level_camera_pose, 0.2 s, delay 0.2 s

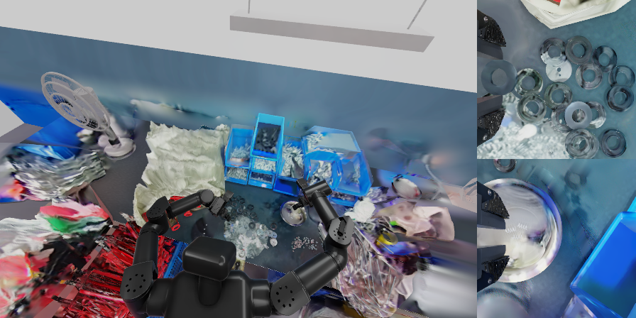R 431 1097 549, -7 98 19, 94 0 34, 21. L -63 1178 513, 11 98 17, 84 0 -54, 45. Camera 1234, 2 75 66, 100 -3 0
R608774387493598519594500534021 L484795378511598517584500446045

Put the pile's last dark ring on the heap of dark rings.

L501798391515595527588499453039
